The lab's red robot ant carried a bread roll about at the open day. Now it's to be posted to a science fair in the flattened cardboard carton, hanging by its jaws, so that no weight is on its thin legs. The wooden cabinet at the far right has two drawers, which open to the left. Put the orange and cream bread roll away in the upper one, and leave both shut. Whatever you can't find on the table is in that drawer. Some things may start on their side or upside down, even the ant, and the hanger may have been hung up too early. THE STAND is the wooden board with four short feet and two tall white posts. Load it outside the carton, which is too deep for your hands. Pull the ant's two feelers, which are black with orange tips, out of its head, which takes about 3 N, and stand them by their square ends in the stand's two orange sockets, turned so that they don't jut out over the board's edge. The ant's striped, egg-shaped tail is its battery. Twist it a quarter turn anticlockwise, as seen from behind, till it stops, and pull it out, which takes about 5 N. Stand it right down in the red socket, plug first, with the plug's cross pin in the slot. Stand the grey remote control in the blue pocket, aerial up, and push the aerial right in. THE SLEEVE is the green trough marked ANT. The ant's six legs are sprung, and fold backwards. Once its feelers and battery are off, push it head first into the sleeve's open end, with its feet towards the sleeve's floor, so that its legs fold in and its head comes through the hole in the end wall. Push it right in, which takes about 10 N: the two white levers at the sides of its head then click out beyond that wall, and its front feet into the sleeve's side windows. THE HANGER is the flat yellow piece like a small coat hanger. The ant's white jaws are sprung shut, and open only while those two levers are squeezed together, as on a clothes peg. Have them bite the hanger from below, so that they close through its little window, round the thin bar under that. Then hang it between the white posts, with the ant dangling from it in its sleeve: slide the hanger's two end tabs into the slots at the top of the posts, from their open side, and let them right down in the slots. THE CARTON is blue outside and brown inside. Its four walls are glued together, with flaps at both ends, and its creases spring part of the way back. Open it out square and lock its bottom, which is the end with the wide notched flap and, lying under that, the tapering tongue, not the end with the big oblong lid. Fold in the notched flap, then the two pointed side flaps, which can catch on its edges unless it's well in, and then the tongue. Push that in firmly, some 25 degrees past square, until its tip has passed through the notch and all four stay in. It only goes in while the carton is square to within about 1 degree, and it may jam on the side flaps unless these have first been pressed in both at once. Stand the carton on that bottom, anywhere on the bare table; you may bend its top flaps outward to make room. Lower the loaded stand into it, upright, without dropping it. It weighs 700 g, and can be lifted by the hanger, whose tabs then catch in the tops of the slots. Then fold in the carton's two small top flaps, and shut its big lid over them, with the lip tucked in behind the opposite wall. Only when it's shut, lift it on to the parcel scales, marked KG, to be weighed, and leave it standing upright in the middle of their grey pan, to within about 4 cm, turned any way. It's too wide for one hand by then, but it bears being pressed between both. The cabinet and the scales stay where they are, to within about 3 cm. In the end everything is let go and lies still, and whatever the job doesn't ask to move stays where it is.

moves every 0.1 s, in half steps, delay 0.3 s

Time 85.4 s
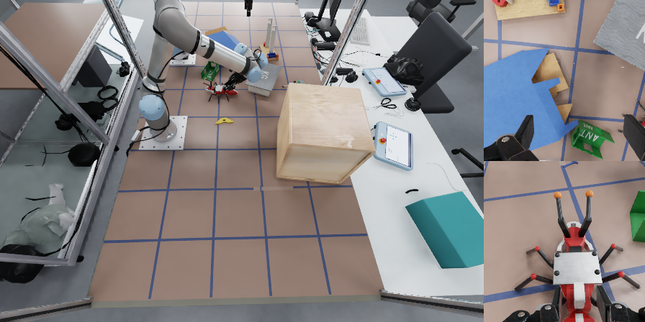C560 R479732523430571509513500599039 L514663603497600496515497401089

R499498503502500499460
hold
R501498502500500500473
R500498500500500500488
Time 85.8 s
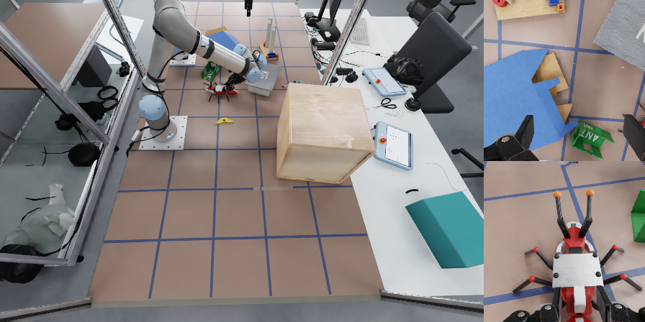C560 R478733523430571509513500599033 L514663603497600496515497401089

R500498500500500500488
R500498500500500500489
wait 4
R502488499
R502476499
R502466499
R500458500
R500464500
